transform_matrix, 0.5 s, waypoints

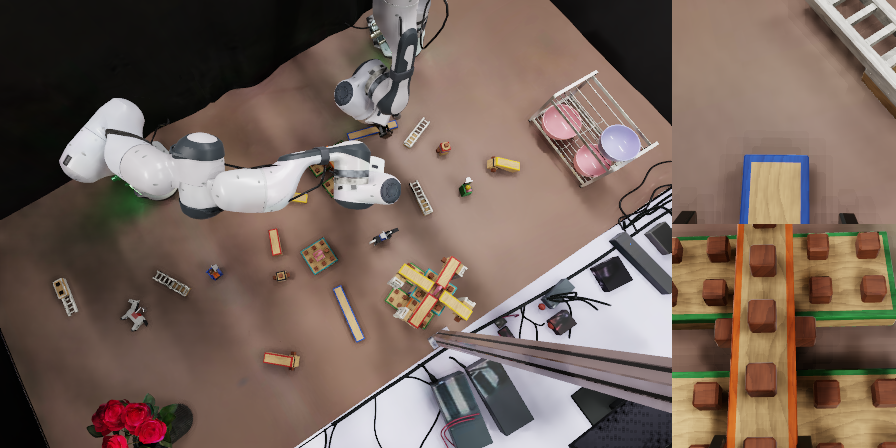R 361 42 45, -49 -4 -87, -7 100 -1, 32. L 247 284 18, 13 49 -86, 97 -26 -1, 65. Camera 724 -233 1329, -19 12 -97, 53 85 0
right matrix: -0.867 -0.068 -0.495 0.361 -0.056 0.998 -0.039 0.042 0.496 -0.006 -0.868 0.045; gripper: 0.032
left matrix: 0.228 0.965 0.128 0.247 0.832 -0.261 0.489 0.284 0.505 -0.005 -0.863 0.018; gripper: 0.065

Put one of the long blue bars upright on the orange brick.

right matrix: -0.866 -0.067 -0.495 0.361 -0.056 0.998 -0.037 0.042 0.497 -0.004 -0.868 0.045; gripper: 0.000
left matrix: 0.230 0.965 0.124 0.249 0.833 -0.261 0.488 0.281 0.503 -0.008 -0.864 0.020
